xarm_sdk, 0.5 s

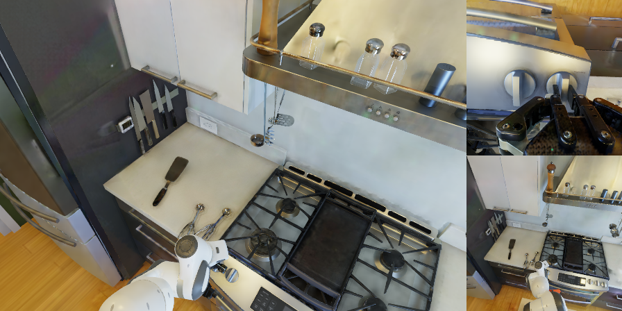R 372 152 46, 35 0 -94, -2 100 -1, 18. Camera -29 -202 1164, 59 40 -70, 57 -82 0
arm.set_servo_cartesian([372.2, 151.9, 46.3, -179.3, 20.5, -178.9])
arm.set_gripper_position(176)

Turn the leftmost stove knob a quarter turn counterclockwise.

arm.set_servo_cartesian([372.2, 153.6, 46.3, -179.4, 20.6, -178.8])
arm.set_gripper_position(0)
